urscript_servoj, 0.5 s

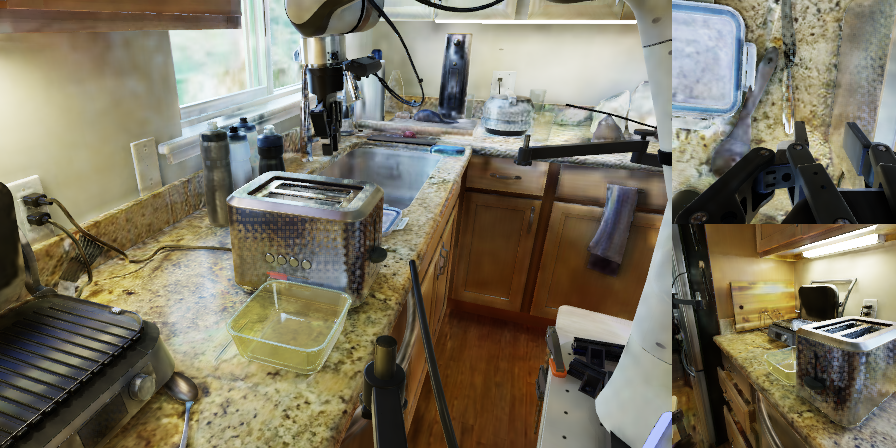R joints -7 22 -14 -88 4 105 -30, 617 -208 237, -7 0 -100, -16 99 2, 34. Camera 180 620 482, 42 -81 -41, -89 -46 0
servoj([-0.1235, 0.3765, -0.2375, -1.5318, 0.0706, 1.8384, -0.5253])
rq_move(158)

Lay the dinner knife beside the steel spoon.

servoj([-0.1571, 0.5482, -0.2289, -1.5012, 0.0821, 1.9741, -0.5980])
rq_move(156)
